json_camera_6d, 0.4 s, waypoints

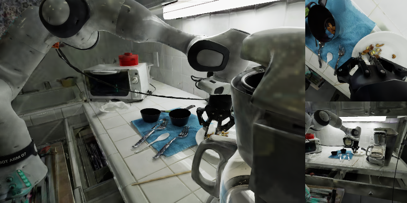R 207 117 633, -12 90 42, 94 24 -24, 28. Camera 374, -7 -93 -36
{"arm": {"position": [0.207, 0.117, 0.633], "rotation": [0.320, -0.365, 0.874, 0.940, 0.238, -0.245], "gripper": 0.028}}

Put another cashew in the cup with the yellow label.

{"arm": {"position": [0.206, 0.124, 0.636], "rotation": [0.320, -0.366, 0.874, 0.939, 0.243, -0.242], "gripper": 0.000}}
